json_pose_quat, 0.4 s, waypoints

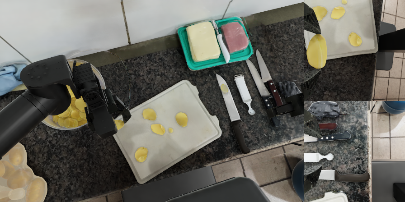R 235 -384 161, 0 0 -100, 0 100 0, 56. L 328 150 143, -36 -5 -93, -14 99 0, 70. Camera 205 54 958, 21 -5 -98, -25 -97 0
{"right": {"position": [0.235, -0.384, 0.161], "rotation": [0.002, 0.001, 1.000, 0.000], "gripper": 0.056}, "left": {"position": [0.328, 0.150, 0.143], "rotation": [0.186, 0.067, -0.980, 0.014], "gripper": 0.070}}

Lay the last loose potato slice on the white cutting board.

{"left": {"position": [0.239, 0.027, 0.057], "rotation": [0.191, 0.061, -0.980, 0.013], "gripper": 0.062}}
